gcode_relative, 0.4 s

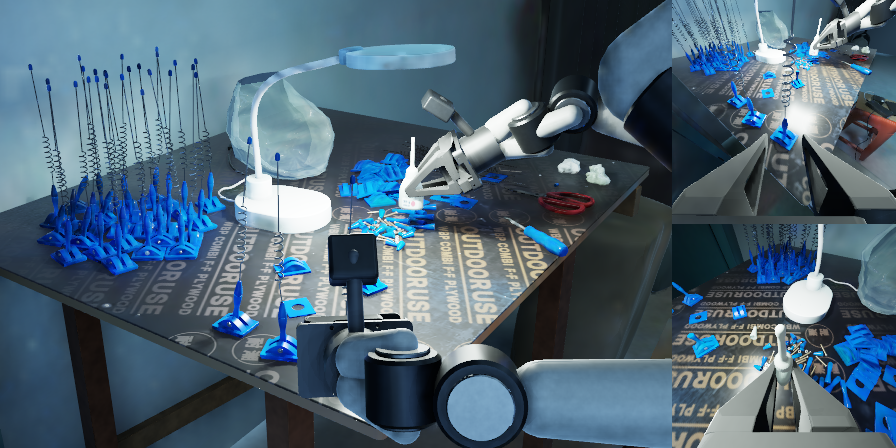R 467 -42 76, 63 56 -53, 66 -75 0, 15. L 256 315 70, 69 -63 -35, -67 -74 1, 41. Camera -210 805 486, 64 -65 -40, -71 -70 -1

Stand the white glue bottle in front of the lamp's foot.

T1 G91 G1 X24.8 Y39.7 Z-2.3 A0.1 B0.0 C0.0 S9.6
T2 G91 G1 X0.0 Y0.0 Z0.0 A0.0 B0.0 C0.0 S42.4
